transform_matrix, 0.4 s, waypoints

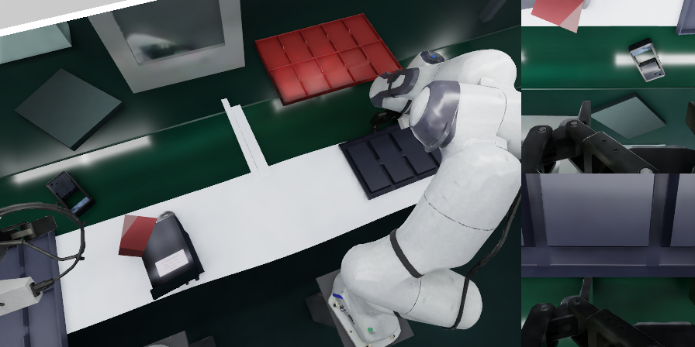R 491 -679 1, 0 1 -100, -3 100 1, 88. L 346 356 392, 48 0 -88, 2 100 1, 88. Camera 65 -22 957, 38 -14 -91, -34 -94 0
right matrix: -1.000 -0.026 0.001 0.491 -0.026 1.000 0.011 -0.679 -0.002 0.011 -1.000 0.001; gripper: 0.088
left matrix: -0.879 0.016 0.476 0.346 0.017 1.000 -0.001 0.356 -0.476 0.007 -0.879 0.392; gripper: 0.088

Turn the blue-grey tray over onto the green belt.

right matrix: -1.000 -0.021 -0.008 0.453 -0.021 1.000 0.002 -0.677 0.008 0.002 -1.000 0.008
